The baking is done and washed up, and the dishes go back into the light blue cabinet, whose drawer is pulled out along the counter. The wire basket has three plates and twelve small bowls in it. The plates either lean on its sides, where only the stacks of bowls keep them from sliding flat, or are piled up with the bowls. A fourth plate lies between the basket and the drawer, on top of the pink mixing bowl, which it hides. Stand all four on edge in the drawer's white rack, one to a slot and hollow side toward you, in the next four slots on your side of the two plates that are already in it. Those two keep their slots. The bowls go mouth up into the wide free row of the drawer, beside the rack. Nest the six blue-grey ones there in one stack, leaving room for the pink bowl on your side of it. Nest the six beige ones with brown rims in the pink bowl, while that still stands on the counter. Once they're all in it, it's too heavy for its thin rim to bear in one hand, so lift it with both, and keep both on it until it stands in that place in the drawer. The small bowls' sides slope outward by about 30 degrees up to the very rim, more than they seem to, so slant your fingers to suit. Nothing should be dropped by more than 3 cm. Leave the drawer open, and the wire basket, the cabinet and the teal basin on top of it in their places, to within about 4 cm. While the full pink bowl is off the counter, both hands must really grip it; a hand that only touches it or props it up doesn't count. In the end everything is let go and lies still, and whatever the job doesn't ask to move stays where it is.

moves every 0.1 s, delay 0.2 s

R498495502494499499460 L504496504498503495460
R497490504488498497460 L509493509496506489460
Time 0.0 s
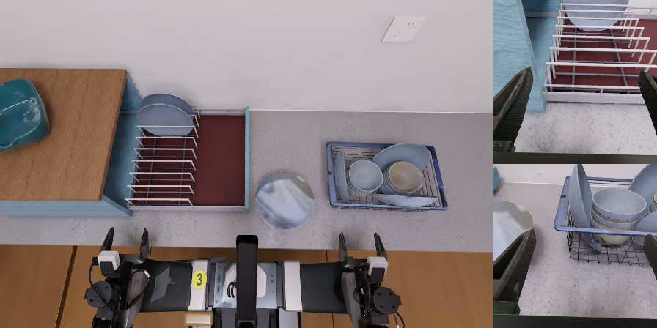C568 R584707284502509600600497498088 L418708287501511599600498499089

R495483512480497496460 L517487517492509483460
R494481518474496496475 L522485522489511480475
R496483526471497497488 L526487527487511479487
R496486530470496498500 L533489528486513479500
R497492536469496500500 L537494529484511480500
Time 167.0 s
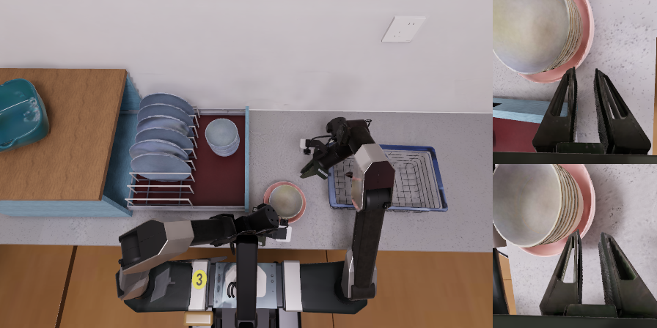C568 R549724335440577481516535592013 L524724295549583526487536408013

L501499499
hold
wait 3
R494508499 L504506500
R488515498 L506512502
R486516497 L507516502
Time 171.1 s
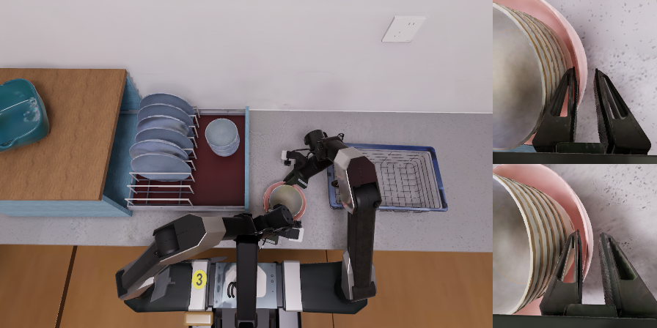C568 R536741332439577481516536592013 L534741297549584523484535408013

R501498499501500499487 L501497501501500500486
R500497499500500500495 L500499500500500500494
R500497499500500500495 L501499500500500500494
R501498499500500499495 L501499500500500500494
R500498499
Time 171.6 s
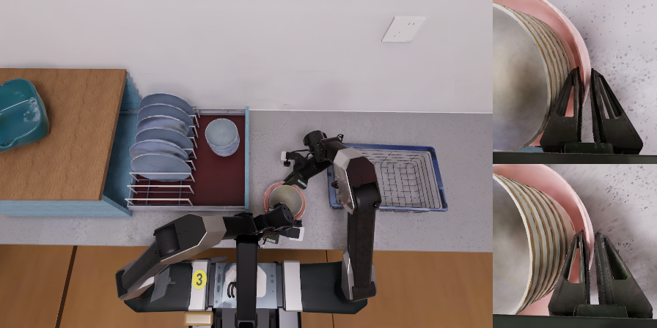C568 R536741332439577481516535592006 L535740298549584524484535408006

R500497499
R500498499
R500498499
hold
hold
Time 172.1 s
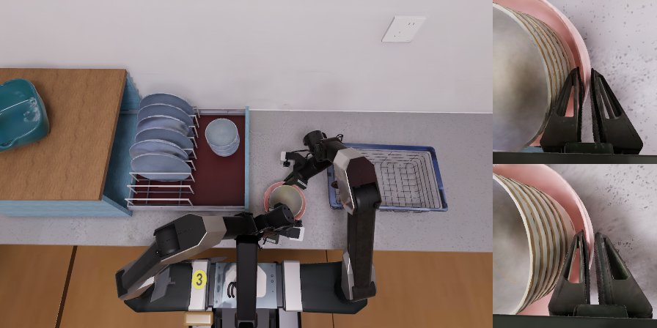C568 R536741332440577481516535592006 L535740298549584523484535408006

R500492499 L500492500
R501485499 L500486500
R500474500500501501495 L500475501
R499464502502502502494 L500464503502500498495
R498459504503502503494 L501457504502500497495
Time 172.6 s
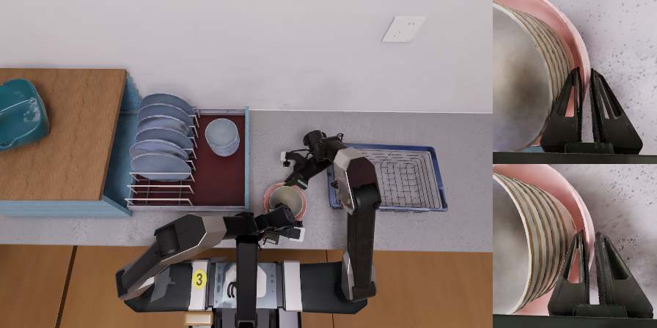C568 R537739331441578479517537591007 L534740297547586522482533407006

R498458504503501503494 L501455504502500497495
R499465503503501503494 L502462503502500497495
R499472503503501503494 L502469503502500497495
R498483503502501503494 L502479503501500497495
R498489503502501503494 L502485503501500497495
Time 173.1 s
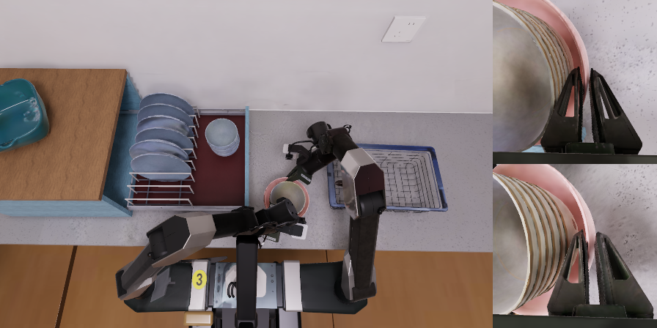C568 R537725331441578481519537591007 L533727297546586521480533408005

R498493502502501503494 L502489502501500497495
R498493502502500503494 L502489502502499496495
R498493503502500503494 L502489503502499496495
R498493503502500503494 L502489503502499497495
R499495502 L502490502501500497495
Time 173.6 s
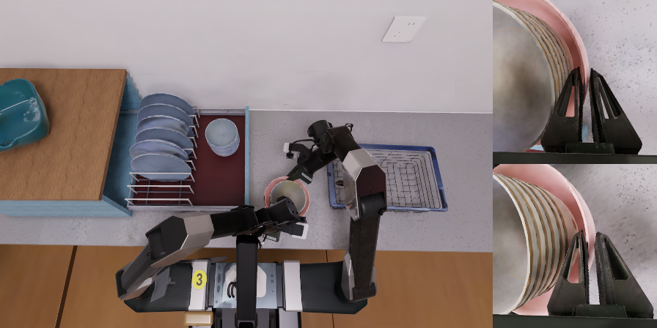C568 R537723331441578481519536591007 L533725297546586521480533408005

R499497502 L503492502
R500498502 L503493502
L503495501
L502495501
L502496501
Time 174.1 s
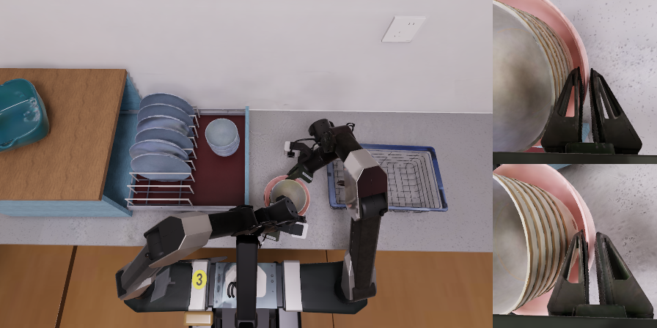C568 R537722331439577482518536592007 L533723297547586522480534408005

L502497501
L501497500
L501497500
L501498500
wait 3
R494495502500502499494 L492493503500502500495
R487489504500504499494 L483487505500504500495
R477480507500507500494 L469479508500506500495
R471475508501507500494 L461474511501507501495
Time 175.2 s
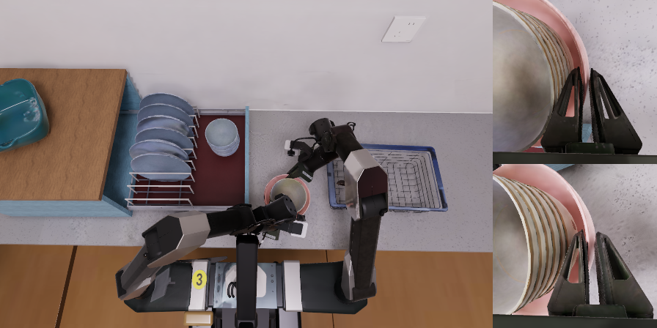C568 R536720332439577483521536591007 L532721298549585520479534408005

R470478509502507500494 L460479511500507501495
R471486509502506500494 L462486510500507500495
R474493507501505500494 L466493510500506501495
R472497508501505500494 L465497510499505501495
R471499508500506500494 L463500510499506501495
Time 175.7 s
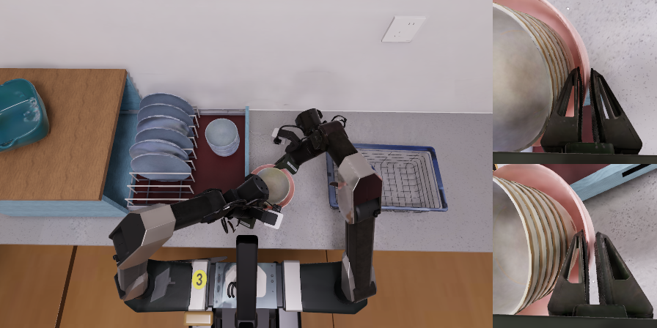C568 R524711337437577493534536587007 L516711303552584515467536413005

R471500508500505500494 L463501510499506501495
R471502508500505500494 L463502510498506501495
R470504508501506500494 L463504510498506501495
R470504508501506500494 L463505510498505502495
R471507507501505499495 L464508509498505501495
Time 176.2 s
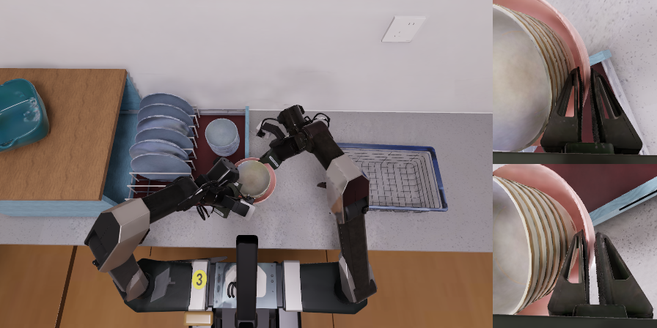C568 R513709341436577499543537583006 L501709308554584509458536417006

R470510508501505499495 L464512510498505501495
R473512507501504500495 L468513508497504501495
R473516506500504500495 L469516507497503501495
R473518506500504499495 L468519507497504501495
R476516506501503499495 L473517506497503501495
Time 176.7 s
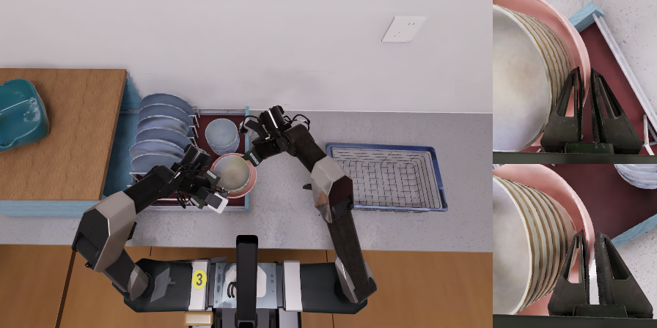C568 R499712346437577507552536578006 L484712315554584504448537423006

R479523505501503499495 L477523504496502501494
R482529504500503499495 L480530503496502500494
R488522502 L487525501495501500494
R494523499 L495525497495500500494
R498522500 L499525497496500499494
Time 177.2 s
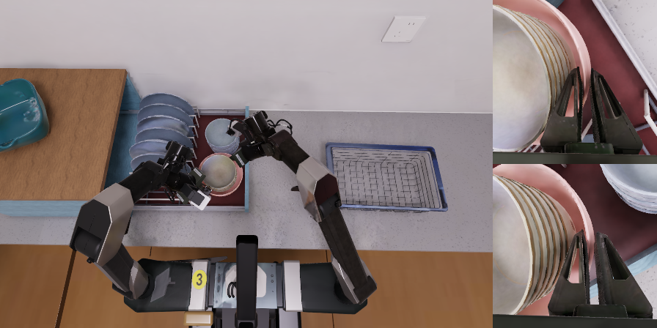C568 R490721349437577511556535575006 L472721319553585502443537426006

R499519499 L500523496496500499494
R500515499 L500520496497500499494
R499511500 L500518497
R499510500 L500516497497500500494
R499509500 L500514497496500500494
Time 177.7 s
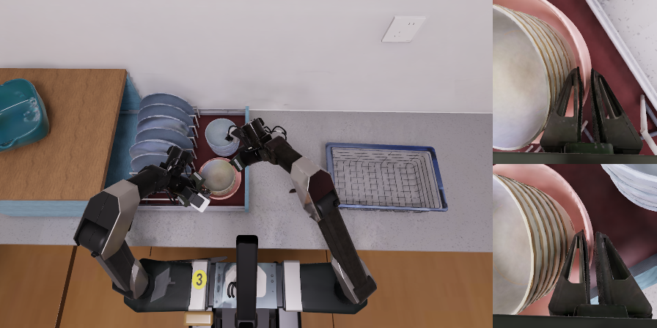C568 R489731349438578510557536574006 L472729319553585501444536426006

R499506499 L500511496496500500494
R499505499 L500511496497500500494
R499506499 L500512496497500499494
R499507500 L500513496497500499494
R498507500 L500513497496500500494
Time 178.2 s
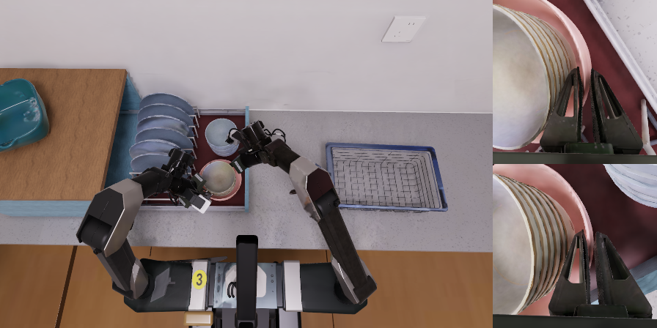C568 R489734349438578511557535574006 L472733319553585501443536426006

R498504500 L499510497496500500494
R498503500 L499509496496500500494
R498503499 L499509496496500500494
R498503499 L499509496496500500494
R498503499 L499509496496500500494
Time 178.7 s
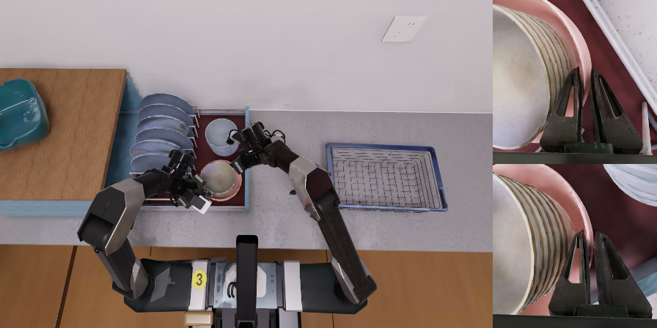C568 R489736349438578511557535574006 L472734319553585501444537426006

R498503499 L499509496496500500494
R498503499 L499508496496500500494
R499503499 L499507496497501501494
R499502499 L499507497
R499502499 L499506497
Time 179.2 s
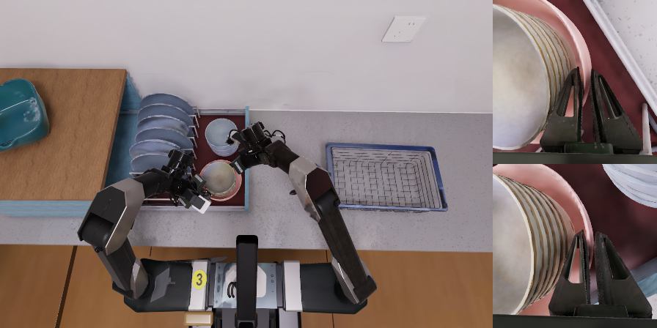C568 R489735349438577511557535575006 L472734319555584501444537426006

R499502499 L499506497
L499506497
L499506497
L499506497
L499506497
L499506497
L499506497
L499506497
L500503499499499501494
L500501500
R500500499500500500514 L500501500500499500514
R500500499500500500508 L500501500500500500507
hold
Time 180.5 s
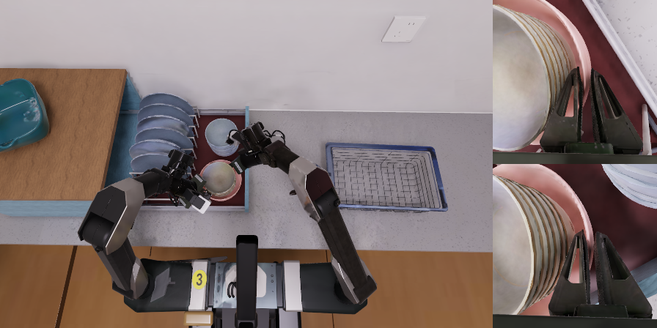C568 R489735349437577512557535574007 L472735319555584501445537425007

R504501501 L499502497
R503501501 L499502497
R503501501 L499502497
R503501501 L499502497
R503501501 L499501497
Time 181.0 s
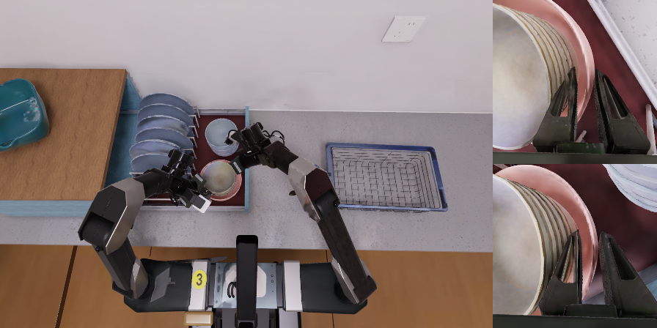C568 R488735349437577512556535575014 L472734320555583502445538426013

R502500501 L499501497
R507494500 L494493497
R512487499 L489486497
R518477499 L483476499500498500500
R521469500 L480470499499496499500
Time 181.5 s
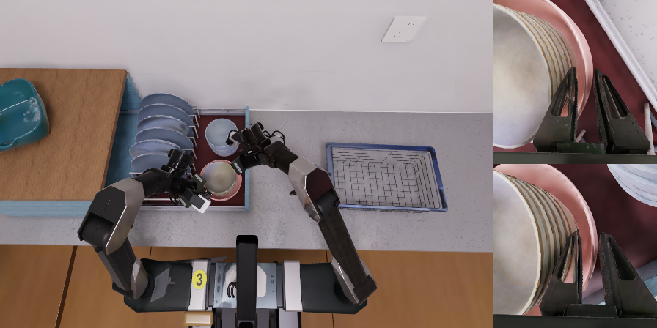C568 R489735348438578511557535575013 L471733319555584501444537426012

R532466503 L481471497498487495500
R540465503 L482474496498478491500
R547466506 L483478492497475490500
R548466506 L484481490497475490500
R548467506 L486483490498476490500
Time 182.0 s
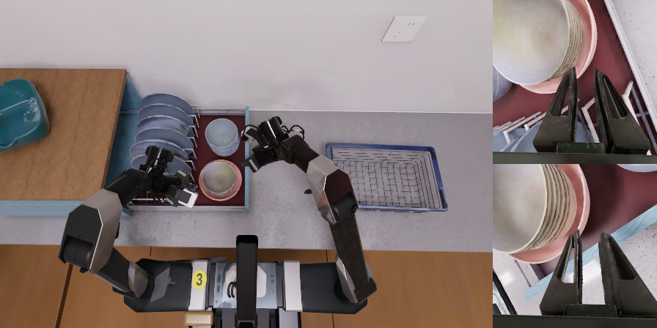C568 R503724346438578509556536575013 L463720319561579511465538415012

R548467505 L486484490498476490500
R539472505 L486484491497476490500
R531477506502502500500 L486483491497476490500
R516488505 L486483491498476490500
R506495504 L486484491498476491500
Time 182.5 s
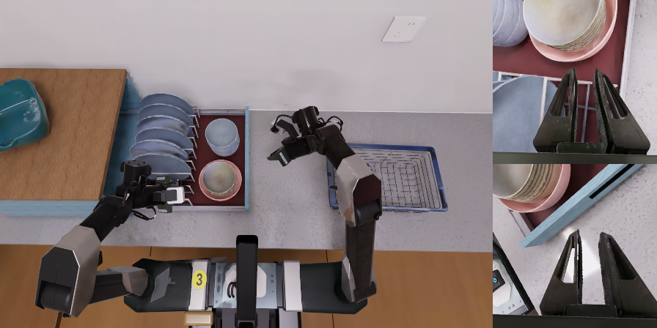C568 R523711346438578509556536575013 L457710317564568535513535407012

R501498502 L486484490497476491500
R501498502 L486484490497476490500
R501498502 L487483491498476490500
R500498502 L488484490498477491500
R500499502 L489484490498477491500
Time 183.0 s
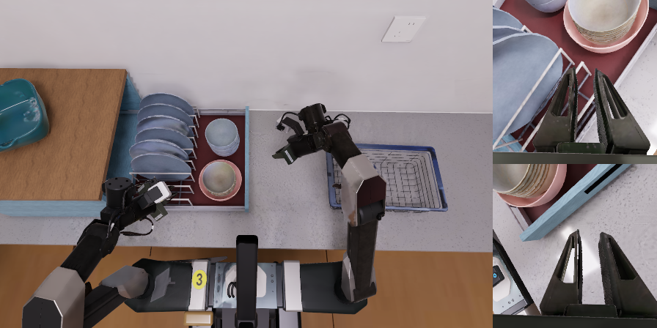C568 R526709347438578510557535574013 L449701314554560559559523422012

L489484490498477490500
L490483490497478490500
L490482490497479490500
L494485492498484492500
L496490493499489495500
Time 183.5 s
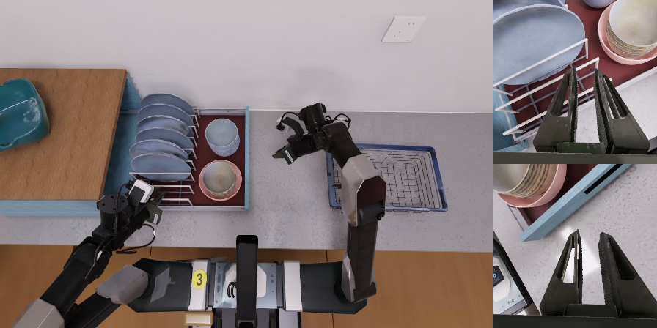C568 R526709347438578510557535575013 L442693312533556576590506456012

L499496496499495498500
L501500497
L500502498
L500502498
L500502498
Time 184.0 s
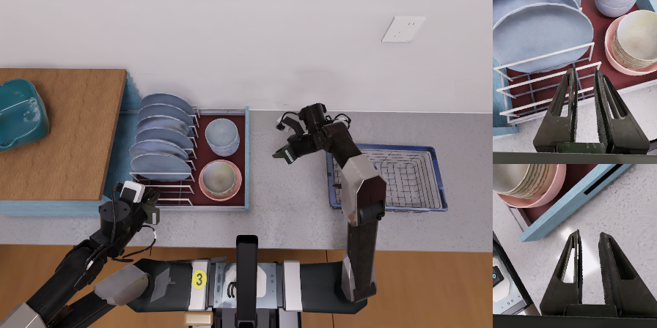C568 R526709347438578510557535575013 L440688310526554580595499469012

L500502499
hold
hold
hold
hold
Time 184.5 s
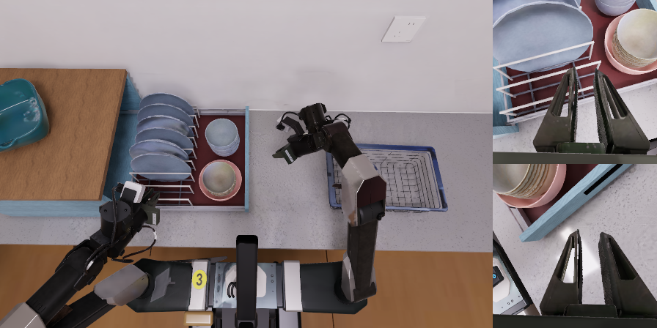C568 R526709347438578510557535575013 L440689310526555580595499469012

hold
hold
hold
hold
hold
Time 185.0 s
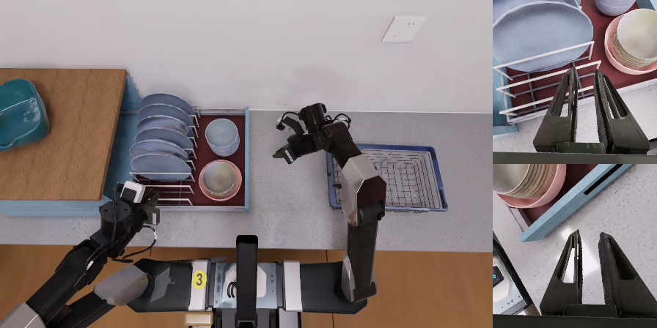C568 R526709347438578510557535575013 L440689310526555580595499469012

hold
hold
hold
hold
hold
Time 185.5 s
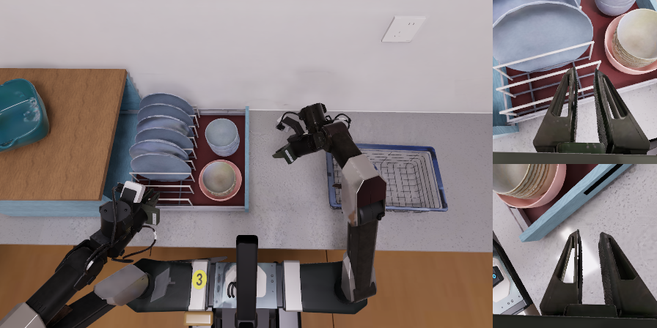C568 R526709347438578510557535575013 L440689310526555580595499469012

done
